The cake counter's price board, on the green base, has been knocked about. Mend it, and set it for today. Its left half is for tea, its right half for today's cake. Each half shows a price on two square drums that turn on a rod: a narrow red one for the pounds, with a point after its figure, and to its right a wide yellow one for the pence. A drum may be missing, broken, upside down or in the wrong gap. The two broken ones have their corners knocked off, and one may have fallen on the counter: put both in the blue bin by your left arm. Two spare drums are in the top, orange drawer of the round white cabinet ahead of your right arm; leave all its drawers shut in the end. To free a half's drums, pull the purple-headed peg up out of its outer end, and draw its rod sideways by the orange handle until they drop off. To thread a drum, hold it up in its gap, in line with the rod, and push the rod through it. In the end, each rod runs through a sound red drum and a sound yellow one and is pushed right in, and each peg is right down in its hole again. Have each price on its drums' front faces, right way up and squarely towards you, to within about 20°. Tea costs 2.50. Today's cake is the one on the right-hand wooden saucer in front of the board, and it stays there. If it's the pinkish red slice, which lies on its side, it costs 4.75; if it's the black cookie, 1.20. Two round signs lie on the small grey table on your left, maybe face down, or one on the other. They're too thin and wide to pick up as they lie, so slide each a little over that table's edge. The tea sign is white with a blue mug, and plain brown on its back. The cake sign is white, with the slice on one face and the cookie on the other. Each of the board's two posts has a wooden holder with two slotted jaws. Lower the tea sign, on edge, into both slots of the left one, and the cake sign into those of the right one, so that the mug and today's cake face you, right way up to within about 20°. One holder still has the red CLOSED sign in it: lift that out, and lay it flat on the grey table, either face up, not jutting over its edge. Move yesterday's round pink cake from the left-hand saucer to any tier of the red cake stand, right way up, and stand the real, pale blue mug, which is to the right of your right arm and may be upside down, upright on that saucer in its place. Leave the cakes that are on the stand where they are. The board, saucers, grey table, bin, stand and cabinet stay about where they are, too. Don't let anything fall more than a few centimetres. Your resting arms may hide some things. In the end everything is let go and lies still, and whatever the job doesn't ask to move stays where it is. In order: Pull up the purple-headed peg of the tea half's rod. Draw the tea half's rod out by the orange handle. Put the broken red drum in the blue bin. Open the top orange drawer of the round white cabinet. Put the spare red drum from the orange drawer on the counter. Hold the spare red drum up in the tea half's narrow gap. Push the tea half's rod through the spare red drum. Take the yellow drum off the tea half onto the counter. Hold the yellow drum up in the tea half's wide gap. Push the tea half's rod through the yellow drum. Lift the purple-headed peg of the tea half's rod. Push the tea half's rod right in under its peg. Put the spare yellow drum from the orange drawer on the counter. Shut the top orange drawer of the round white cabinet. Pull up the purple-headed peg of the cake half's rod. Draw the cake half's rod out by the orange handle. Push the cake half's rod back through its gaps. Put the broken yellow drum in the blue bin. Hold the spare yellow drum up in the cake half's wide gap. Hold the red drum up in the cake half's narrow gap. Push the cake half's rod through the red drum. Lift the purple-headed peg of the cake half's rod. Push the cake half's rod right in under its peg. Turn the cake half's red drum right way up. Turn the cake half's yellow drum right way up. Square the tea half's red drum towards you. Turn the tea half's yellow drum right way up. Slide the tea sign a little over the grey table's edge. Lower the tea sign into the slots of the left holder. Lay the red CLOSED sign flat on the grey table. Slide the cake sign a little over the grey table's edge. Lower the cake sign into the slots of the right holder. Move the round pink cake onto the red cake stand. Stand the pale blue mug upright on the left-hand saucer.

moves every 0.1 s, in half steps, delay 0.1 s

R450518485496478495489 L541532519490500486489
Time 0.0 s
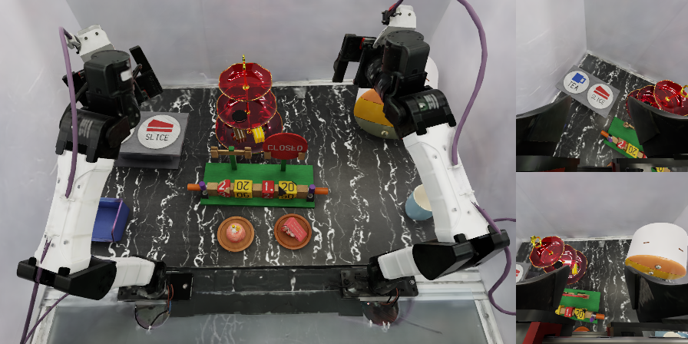C559 R558630397491525596599514505095 L428628380462529588590488543094

R399536469492456488489 L580562537479500471489
R361554457491438482489 L582604532467496458487
R341558446492426479500 L557634517460490449494
R349564446496424480487 L512652478457482444483
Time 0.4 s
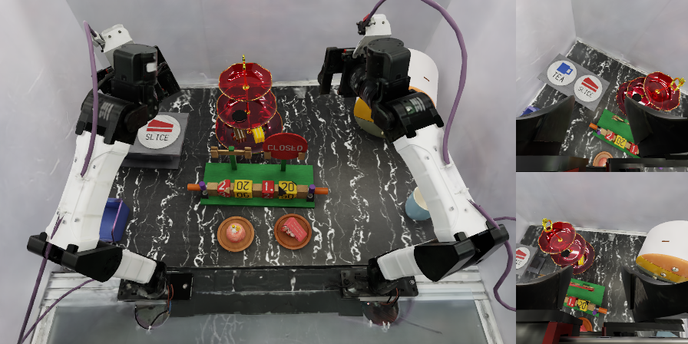C559 R542638393471533590596510527082 L440640387468545584588482543079

R356568448499422482489 L487654456457478438486
R357576452501420483483 L471664444454472436487
R354574457504420486489 L468660434456470434500
R351578460505418488490 L472654433456466434485
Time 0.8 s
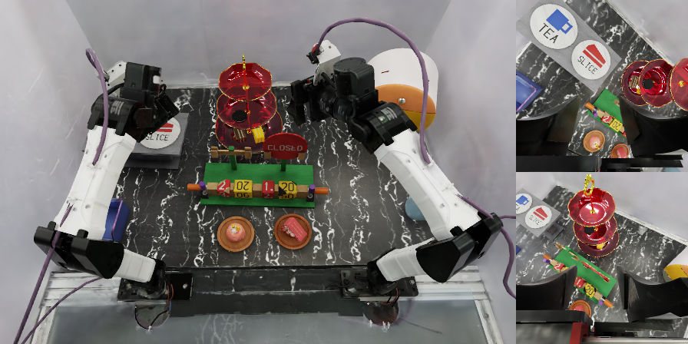C559 R521652384444542572580504560063 L434667380473572564574473562062

R349584461505418490500 L477652436456464434487
R350586458507416494487 L496648443454458434487
R352584456507416496488 L510648449452454437500
R356584454508420500488 L546638464449448440500
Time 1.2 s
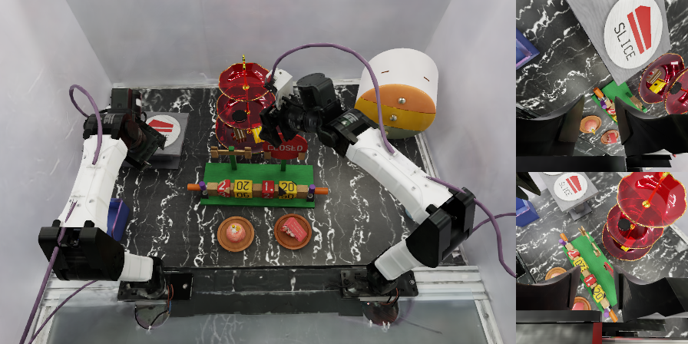C559 R500669378425549544553503585049 L429690371485591539550473582046

R359586453509424502495 L571638473444442443500
R366592454510434505500 L606630484439434447500
R372596454510444507500 L629622485438430451500
R380598460510456507500 L605580488455446465500
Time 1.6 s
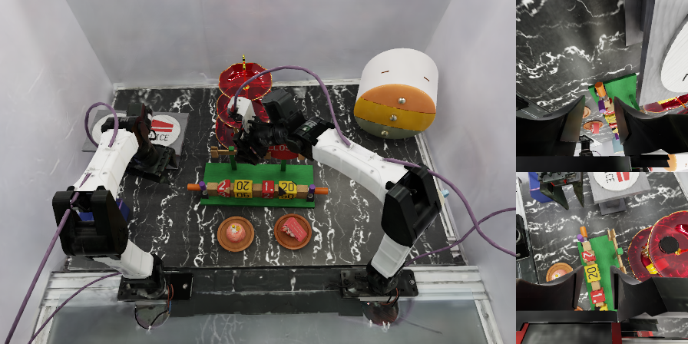C559 R483685372417552521527504596045 L437709369499599514524487596045

R387598464509466510500 L563542486471460477500
R400590473510476512500 L522508489488474489500
R415586479510482512500 L504498491494484493500
R438572489510486512500 L501498489494490495500
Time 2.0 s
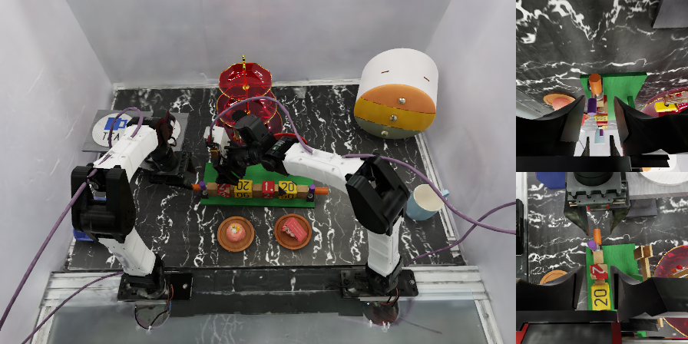C559 R468704366415553508512504599045 L448717369508600501508498600045

R460560497510492512500 L500498487494492495500
R476530503507494510500 L499498488495494497500
R482506503507496510500 L499500488
R482488503507496510500 L499498488
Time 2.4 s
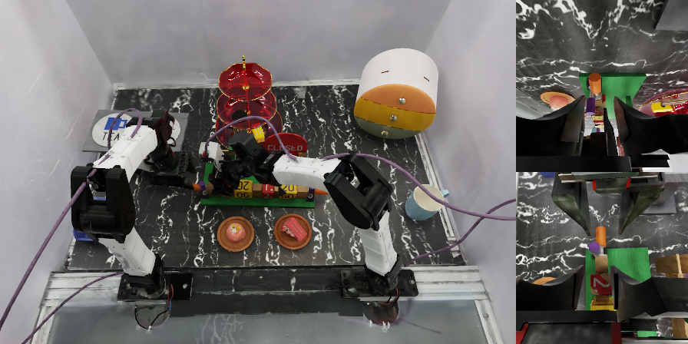C559 R464715365414551506509503600045 L448717369510600500503499600045

R485486500507496508500 L499496490
R489492497504496505500 L500496492
R491496496503496503500 L499494496
R493498496503496503500 L499496498
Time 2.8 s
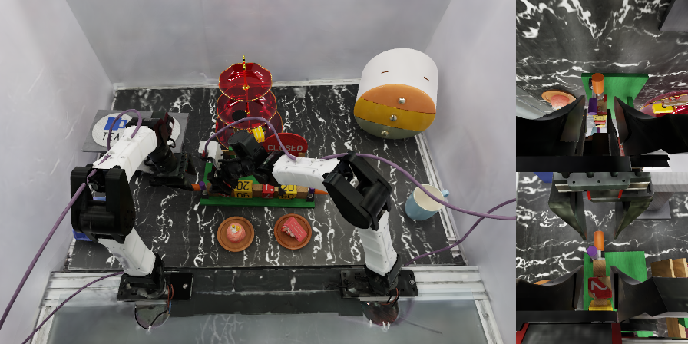C559 R463714366413549507509501600045 L448717368510600499503500600045

R494498495
R496500495
R498504494
R501504496
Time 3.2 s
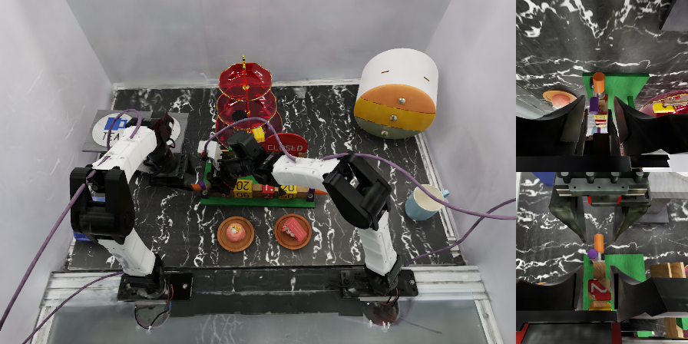C559 R462713366412548507508500600045 L448717368510600499503501600045

R501504498
hold
hold
hold
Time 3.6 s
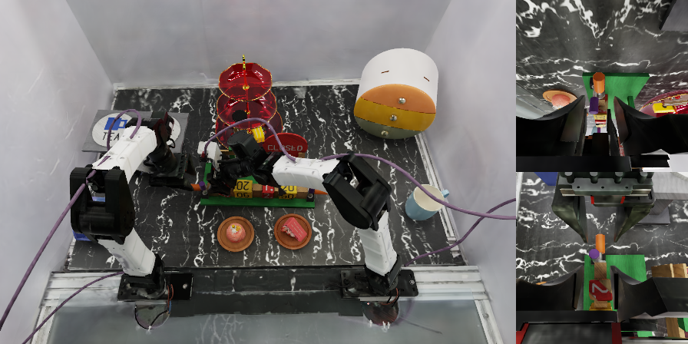C559 R462714365412548506507500600045 L448717368510600499503501600045

hold
R489508499498498499490 L504516501
R480512497498496499490 L508528500
R474512497500496500493 L510538497
R466498499 L511536501
R466494499502496501500 L510532507
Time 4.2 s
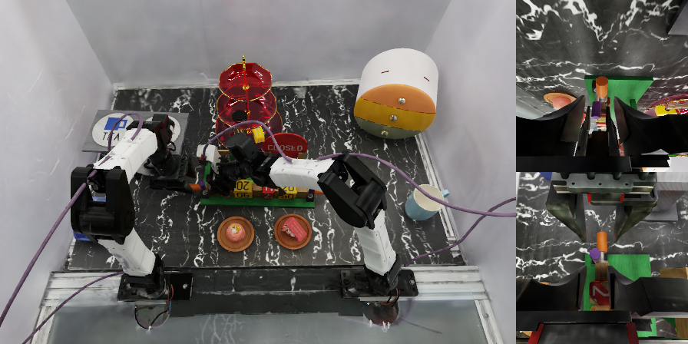C559 R460717364413549504505501600036 L448720366510600497503502600045

R469496501 L512526511
R473498501 L511526509
R482498503 L509524508
R487494506 L508526506
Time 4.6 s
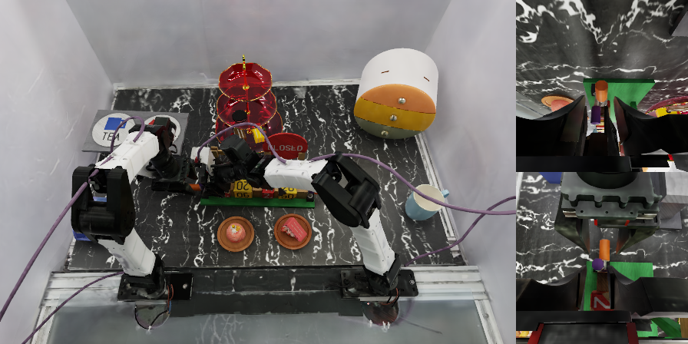C559 R456718363412548502503500600036 L449722366510600499503500600045

R492492507 L508530506
R494490508 L508530506
R494490508 L507526504
R494490508 L506522505
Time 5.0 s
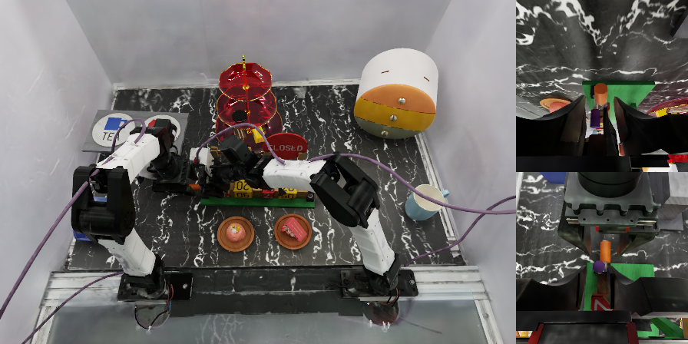C559 R456718363412548502503500600036 L449723367510600500503499600045

R494490508 L506522505
R497490505 L507520502
R497492505 L507520502
R499494502 L504518501
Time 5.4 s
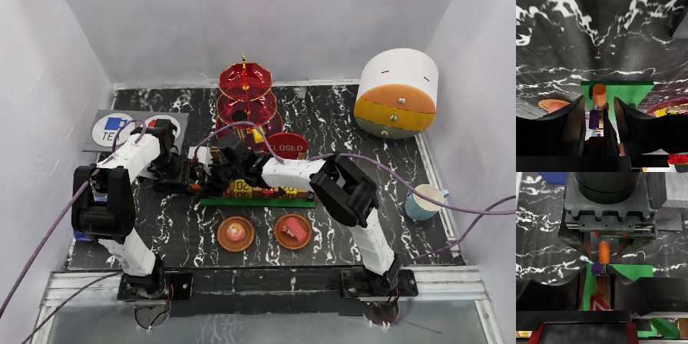C559 R455718364413549502503500600036 L449724367510600500503499600045

R499494502 L502514501
R498494501 L501506502
R498494501
R498494501
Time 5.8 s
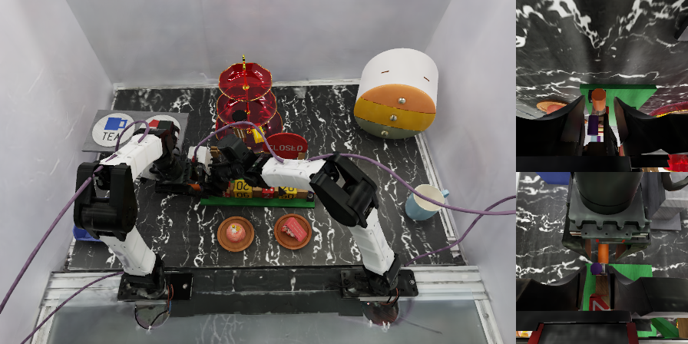C559 R455718364413549503504500600036 L450726367510600500503500600045

R500496500
R500496500
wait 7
R500498500501498502492 L499500498500502500492
R500496500501498502492 L499500498500502500492
R500498500501498502484 L499498498500502500484
R500498500501498502484 L499500498500502500484
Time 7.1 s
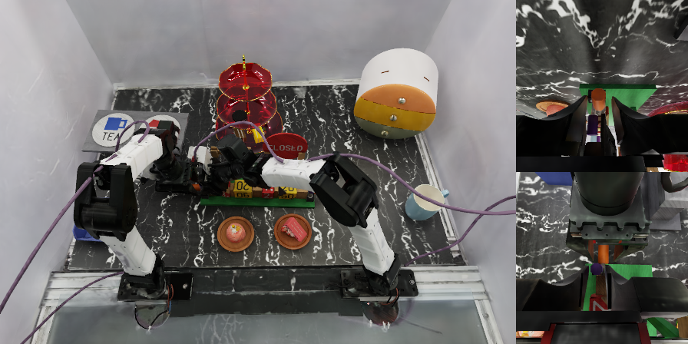C559 R455718364413549503504500600025 L450726367510600500503500600035

R500498500501498502485 L499500498500500500484
R500498500501498502489 L499500498500500500484
R500498500501498502493 L501498502502500499486
R500498500500500500494 L501498504502500499487
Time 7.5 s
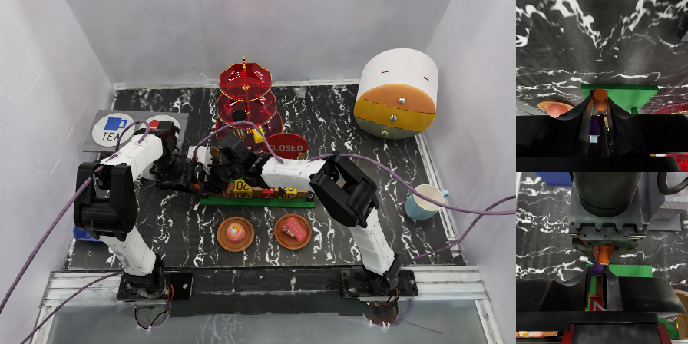C559 R455717364413549503504500600017 L450726367510600498503501600020

R499498498500500500494 L499498504502500499492
L499498504502500499492
L499498504502500499492
L499498504
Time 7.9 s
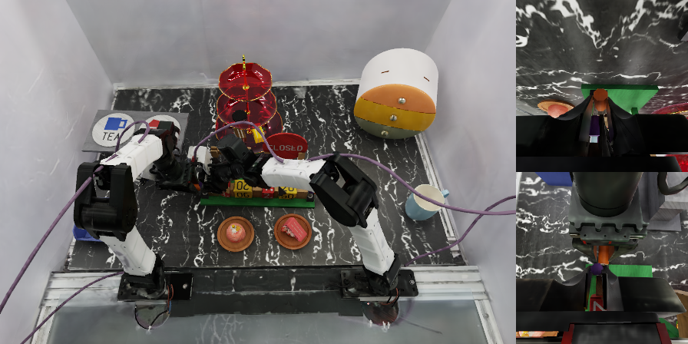C559 R455717364413549503503500600017 L450726367510600498503501600020

L501498504
L501498504
L501498504
L499498504
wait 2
R502494499501500502490
R502488499
R502482499501500504490
R501478498
R503472497504498505490
R503466495504498505490
R503462495504498507490
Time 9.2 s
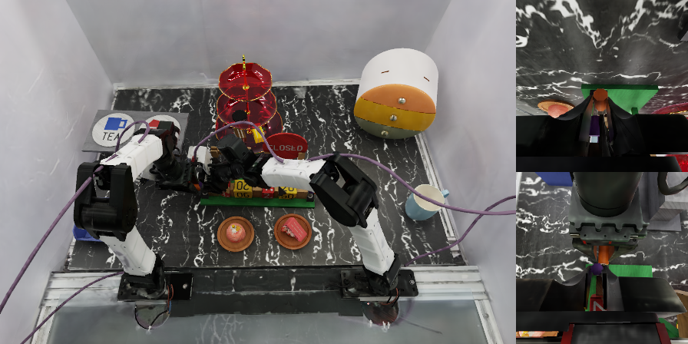C559 R455717364413548503503500600017 L450726367510600498503501600020

R502458493504498507490
R502458493504498507490
R502460493504500507490
R505460494504500507490
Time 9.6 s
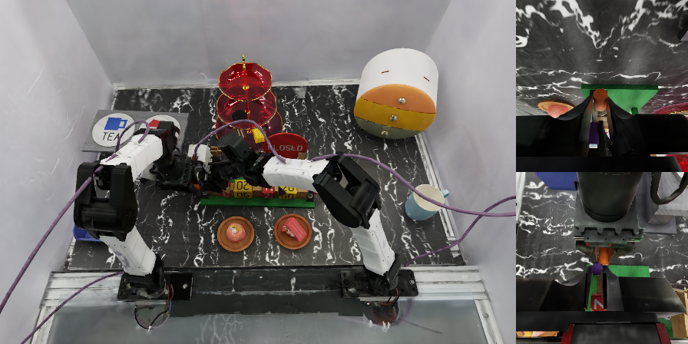C559 R455714364412547503503499600017 L450726367510600499503501600020

R504458493504500507490
R504464493504498505490
R506470492504498505490
R506476492
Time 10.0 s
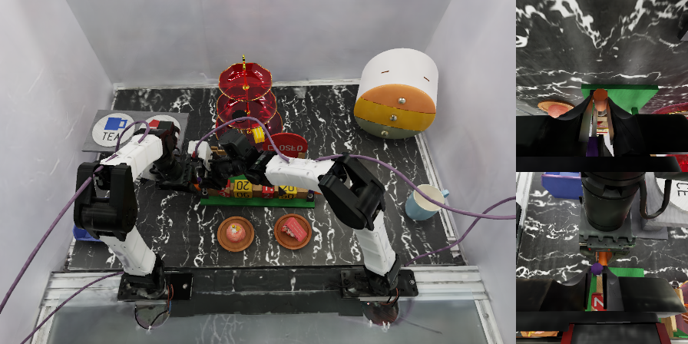C559 R455709364410544504503497600017 L450726367510600499503501600020

R506476492
R507478494
R507484494
R507488494
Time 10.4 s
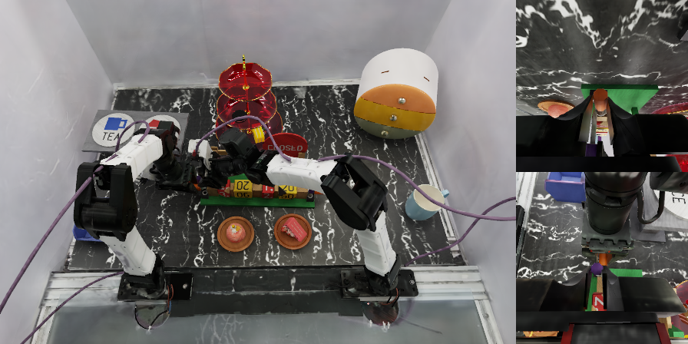C559 R455707364410543504503496600017 L450726367510600499504501600020

R507492494 L494500502
R507492494 L490500501
R507492494 L485500500
R507494494 L479500500
R505500494 L475500499
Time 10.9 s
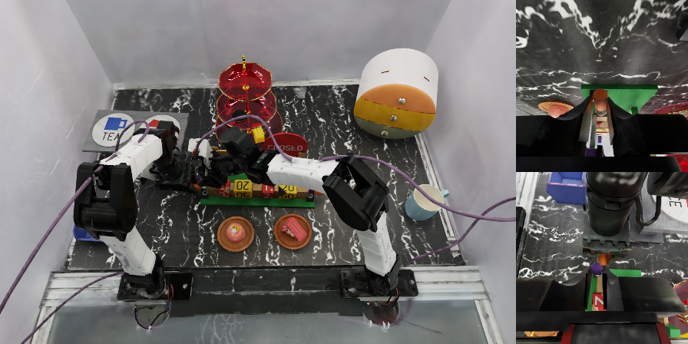C559 R455705363409542504503496600017 L449726367510600499504501600020

R505506496 L475500499
R503512497 L473502500
R503512497 L473502500
R501508498 L471502500
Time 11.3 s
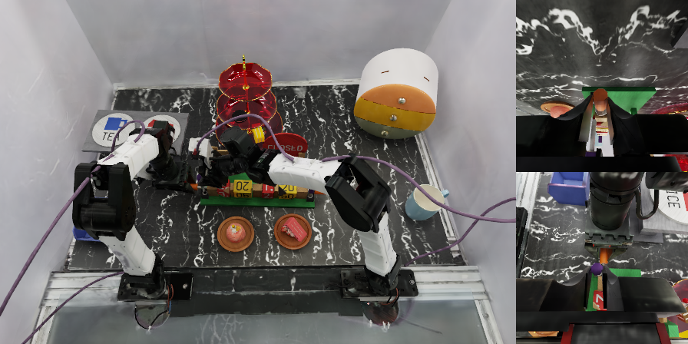C559 R456705363410543504503496600017 L446726367510599499504501600020

R500504500 L470502498
L470502498
L473502500
R496506501 L479502498
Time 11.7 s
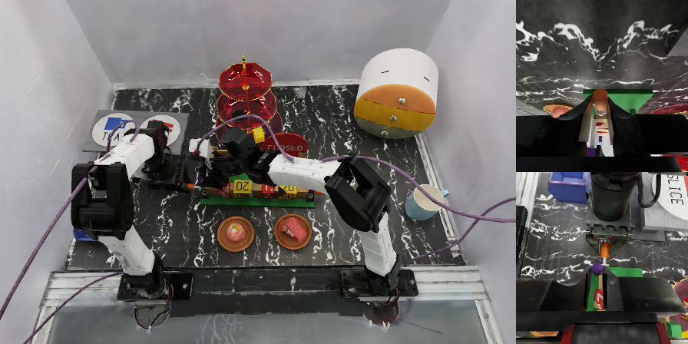C559 R456706363410543504503497600017 L444726367511599499505501600020

R497512503 L485502498
R495518504 L489502499
R495522504499500498490 L489502499
R493524504 L489502499
R493530506497502497490 L489502499
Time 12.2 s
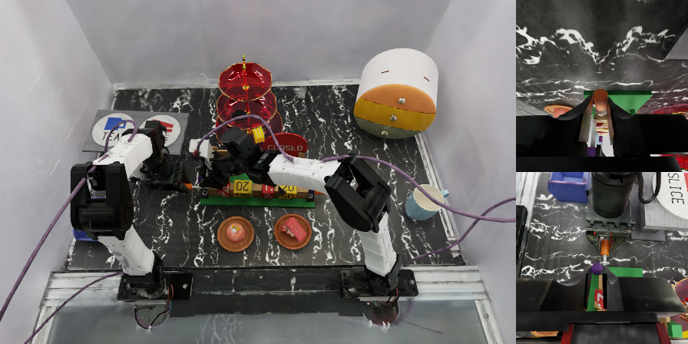C559 R456706363410543504503497600017 L443726367511599499505500600020

R494536508 L494502500
R494542508 L496502499
R494544508496502495490
R494542508
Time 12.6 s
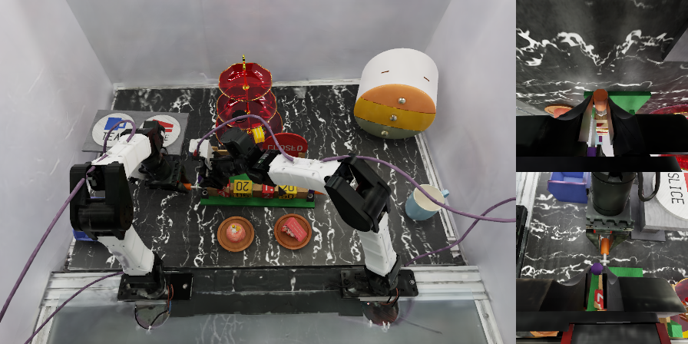C559 R456706363410543504503497600017 L442726367511599499505500600020

R494540508
R496536507
R496534507
R496534507
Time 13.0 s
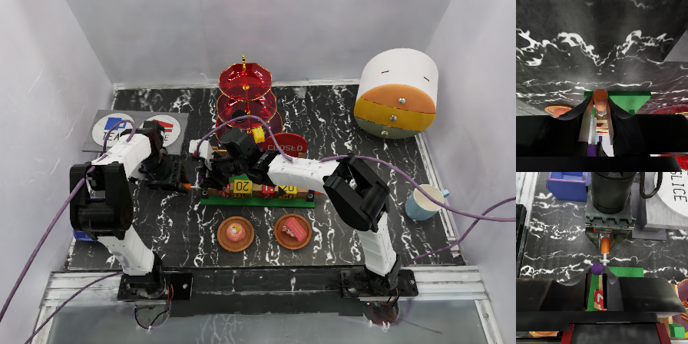C559 R456707363410544503503497600017 L442726367511599499505500600020

R496530507
R496518507
R495500506
R496490507
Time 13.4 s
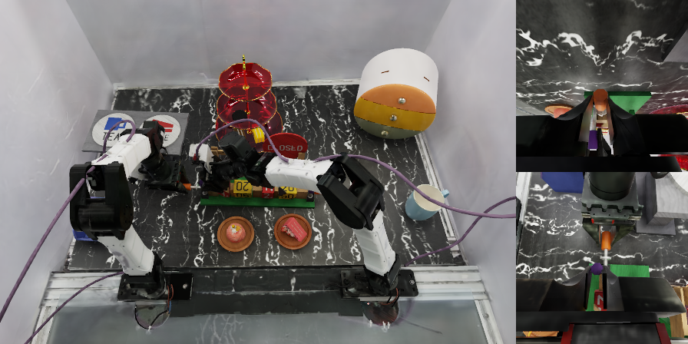C559 R456713363411546503503499600017 L442726367511599499505500600020

R497488505
R497490505
R499492502
R499492502
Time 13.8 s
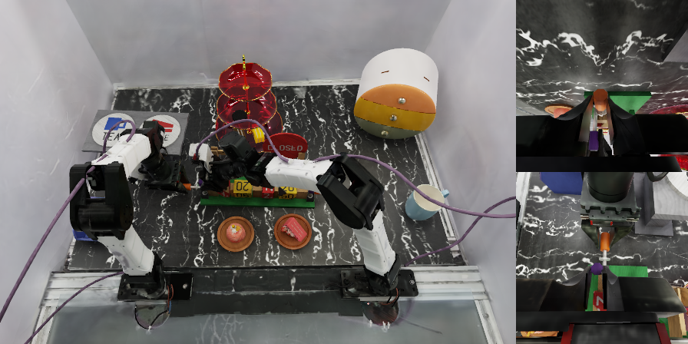C559 R456712363411546503503499600017 L442726367511599499505501600020

R499492502
R498492501
R498492501
R498492501
R498494501
R498494501
R500494500
R500496500
hold
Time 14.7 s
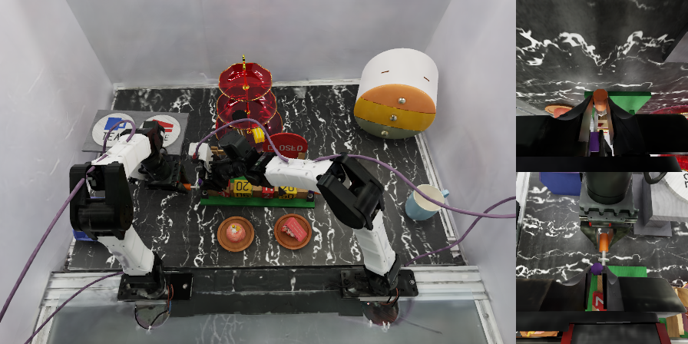C559 R456712364411545504503498600017 L442726367511599499504501600020

hold
R500504500500500500504
R500510500499500498500
R500512500
R501518502
R499524502497500497500
R499526502
R499526502
